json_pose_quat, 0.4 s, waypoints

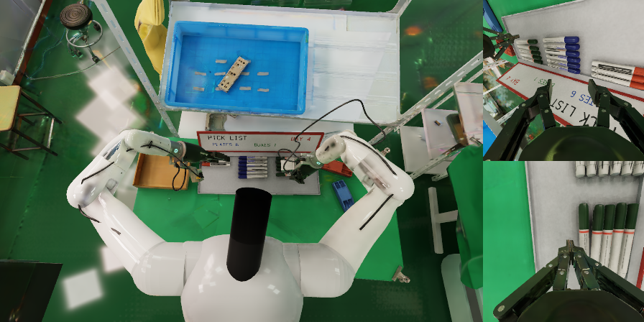R 372 -235 52, -2 21 -98, 100 1 -2, 0. L 419 84 157, 13 -62 -78, 10 79 -61, 59. Camera 32 10 1247, 33 -1 -94, 1 -100 1
{"right": {"position": [0.372, -0.235, 0.052], "rotation": [0.082, -0.701, -0.705, -0.067], "gripper": 0.000}, "left": {"position": [0.419, 0.084, 0.157], "rotation": [0.076, 0.027, 0.942, -0.326], "gripper": 0.059}}

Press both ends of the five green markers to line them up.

{"right": {"position": [0.377, -0.236, 0.037]}, "left": {"rotation": [0.075, 0.027, 0.942, -0.326], "gripper": 0.060}}
